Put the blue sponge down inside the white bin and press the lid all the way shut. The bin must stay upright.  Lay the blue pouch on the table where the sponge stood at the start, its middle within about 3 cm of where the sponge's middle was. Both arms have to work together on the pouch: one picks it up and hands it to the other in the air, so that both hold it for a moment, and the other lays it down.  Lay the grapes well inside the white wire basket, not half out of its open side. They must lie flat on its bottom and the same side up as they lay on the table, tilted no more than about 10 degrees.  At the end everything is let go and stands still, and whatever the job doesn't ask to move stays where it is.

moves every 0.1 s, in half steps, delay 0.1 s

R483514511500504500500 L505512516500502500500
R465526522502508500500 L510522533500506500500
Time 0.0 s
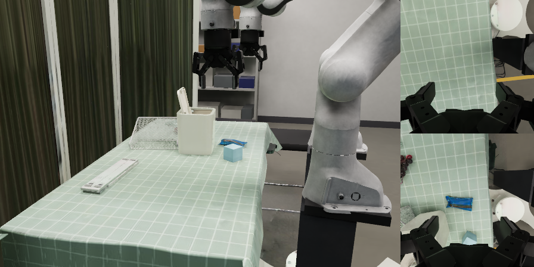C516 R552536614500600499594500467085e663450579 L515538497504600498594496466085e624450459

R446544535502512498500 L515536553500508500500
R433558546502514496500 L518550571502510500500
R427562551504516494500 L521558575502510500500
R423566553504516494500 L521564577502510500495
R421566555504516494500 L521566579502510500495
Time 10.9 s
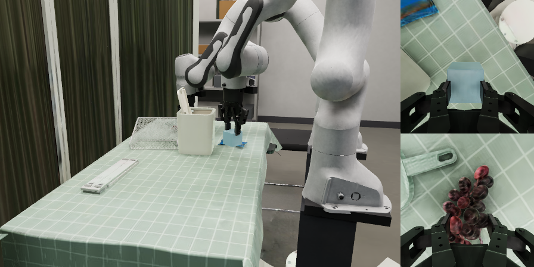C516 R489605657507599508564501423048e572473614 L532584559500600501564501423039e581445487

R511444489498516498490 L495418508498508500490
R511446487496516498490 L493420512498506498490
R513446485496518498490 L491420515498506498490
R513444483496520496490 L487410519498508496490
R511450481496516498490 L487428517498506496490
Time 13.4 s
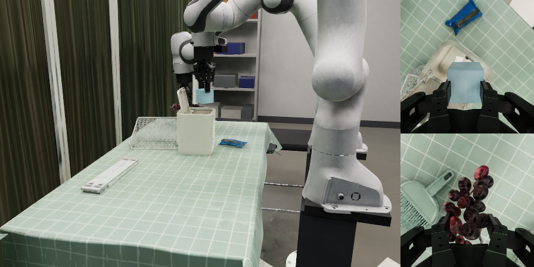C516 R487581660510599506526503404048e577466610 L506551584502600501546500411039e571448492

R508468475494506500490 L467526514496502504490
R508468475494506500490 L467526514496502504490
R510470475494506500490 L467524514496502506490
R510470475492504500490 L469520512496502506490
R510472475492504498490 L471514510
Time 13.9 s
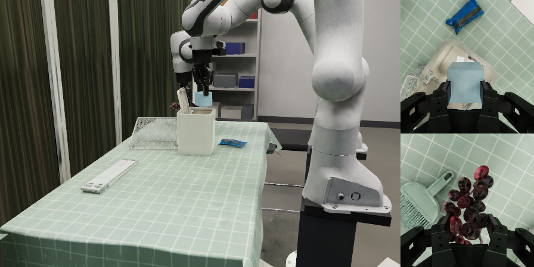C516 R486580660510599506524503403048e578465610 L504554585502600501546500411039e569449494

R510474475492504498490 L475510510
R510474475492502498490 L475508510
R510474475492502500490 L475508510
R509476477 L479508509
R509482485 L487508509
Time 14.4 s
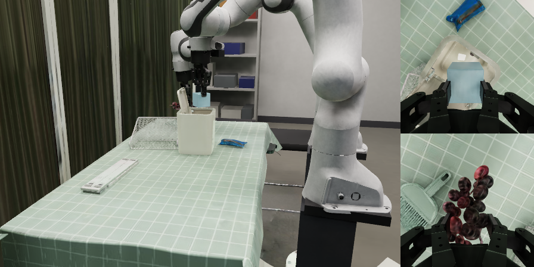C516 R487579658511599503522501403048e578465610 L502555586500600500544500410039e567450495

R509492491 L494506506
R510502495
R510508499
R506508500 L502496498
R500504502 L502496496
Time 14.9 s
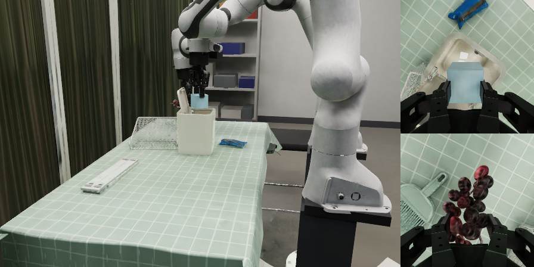C516 R488577657511599502523499403048e579463609 L501556587500600500545500411039e566451496

R496500502 L502496496
R492498502 L502496494
R492498502 L502496494
R494500502 L502496494
R494502502 L502496496
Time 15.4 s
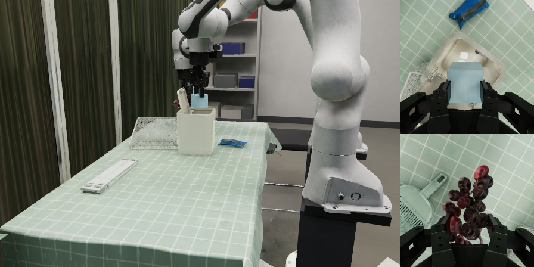C516 R488577657511599502523499403048e580463609 L501556587500600500545500411039e566451496

R496502500 L504496496
L504498496
L504498496
L504500496
L504502496
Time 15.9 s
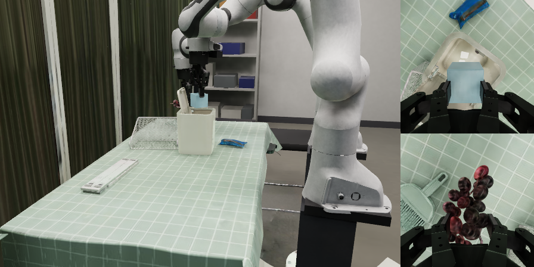C516 R488577657510599502523500403048e580463609 L501555587499600500545500411039e566451496

L504502494
L504502496
L504502496
L502500498
hold
hold
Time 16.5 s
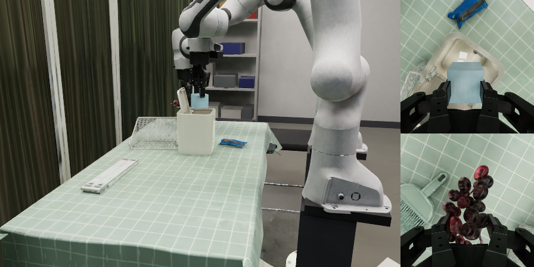C516 R488577657510599502523500403048e580463609 L501556587500600499545500411039e566450496

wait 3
L500522502502498498490
L498544502502496498490
L498572504502494498490
L497596508502492500490
L495594510502492500490
L491600513
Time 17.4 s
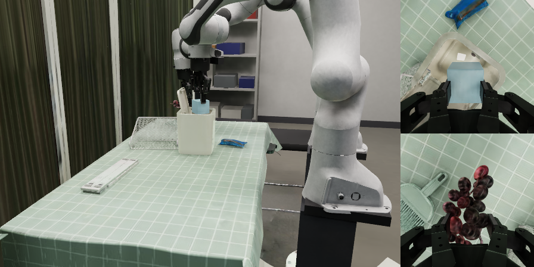C516 R488577656510599502523500403048e580463609 L502563585500600499547499412039e565451497

L491600513
L489584515
L491580515
L493572516
L493560516
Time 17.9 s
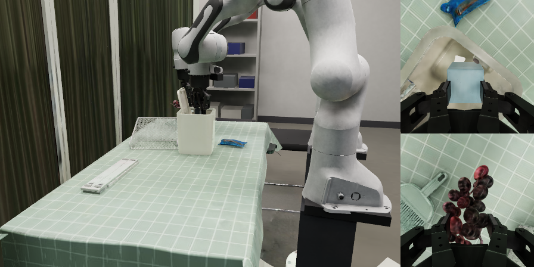C516 R488577656510599502523499403048e580463609 L502578585501600500549499413039e559455500

L493554514
L491550515
L491544513
L491536513
L493534512
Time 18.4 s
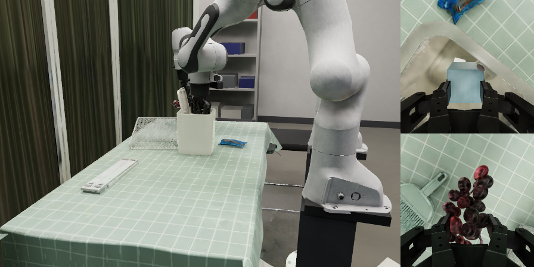C516 R488577656510599502523499403048e580463609 L502585585501600500549499413039e556458503

L493532514
L493534514
L493534512
L493534512
L493530510
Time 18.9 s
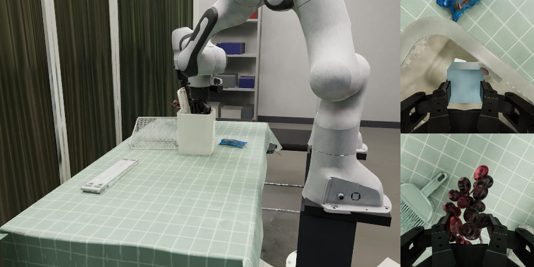C516 R488577656510599502523500403048e580463609 L502588586501600500549499413039e555459504

L493526512
L495522510
L495520510
L495520510
L495520510
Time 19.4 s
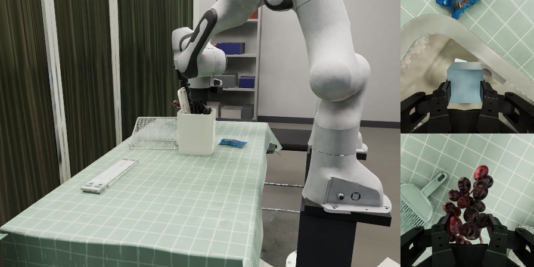C516 R488577656510599502523500403048e580463609 L502589586501600500549500413039e554460505

L495518510
L495514510
L495506508
L494500506
L494496504
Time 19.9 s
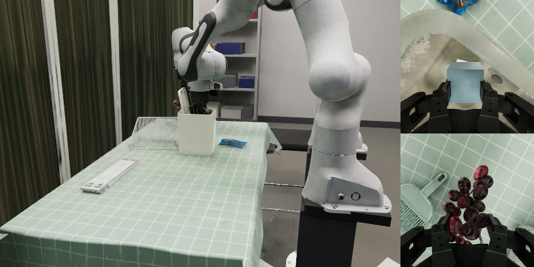C516 R488577657510599502523500403048e580463609 L502593586500600500549500413039e553461506

L496494502
L498494500
L500496500
L502496498
L502498498
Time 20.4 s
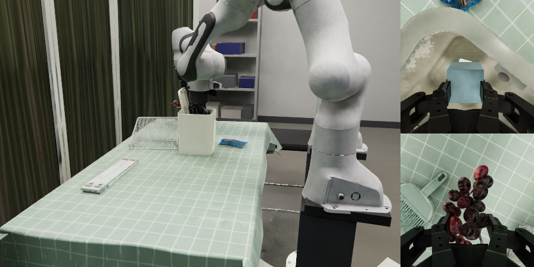C516 R488577657510599502523500403048e580463609 L501592587500600500549500413039e553461506

L502498498
L502498498
L502498498
L502498498
L502498498
L502498498
L502498496
L502498496
L502498498
L502498496500502498515
L502498498500502500515
L502498498500502500515
L502498498500502500510
hold
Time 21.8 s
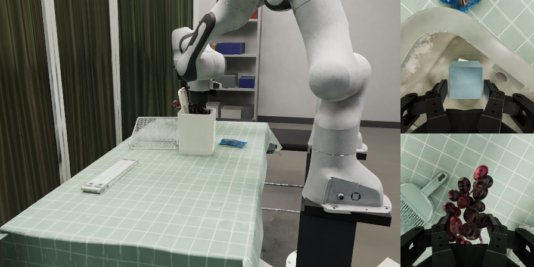C516 R488577657510599502523500403048e579463609 L501592587500600500549500413053e553461506

hold
hold
hold
hold
hold
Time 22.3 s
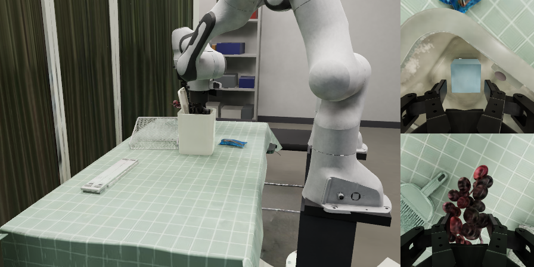C516 R488577657510599502523500403048e579463609 L501592587500600500549500413054e553461506

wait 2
L502476498500498498494
L500452498500498500494
L500422500500498500487
L500402502502498500491
L500376502502498498479
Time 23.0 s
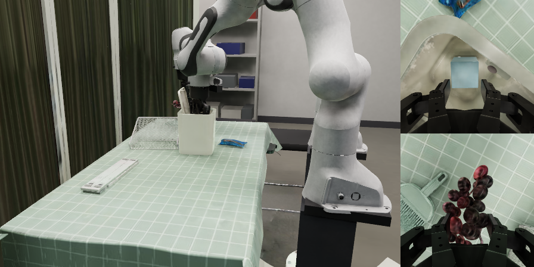C516 R488577657510599502523500403048e579463609 L501586587499600499548500412042e556459504

L502358504504498496485
L500346504504494496475
L500338506504488496484
L495342508504474496479
L491350511504460494485
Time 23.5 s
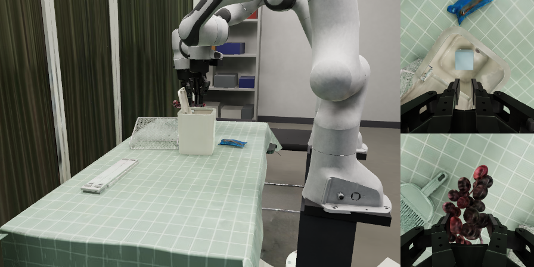C516 R488577657510599502523500403048e579463609 L500560586498600498550499413013e565451497

L463388516506452494491
L439426524506450494500
L431462526506456494500
L418492529503458492500
L408508536503460492499
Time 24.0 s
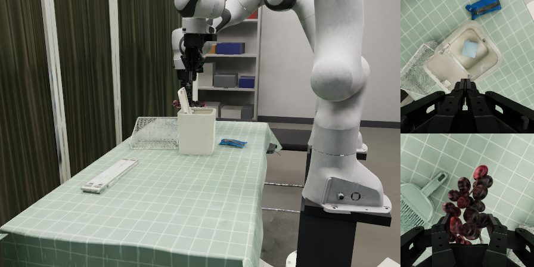C516 R488577657510599502523500403048e579463609 L494539585497600498569501428002e568449494

L396516541503460492499
L414518539504468494499
L416534537504464496499
L420550535502460496499
L432552532502464496499
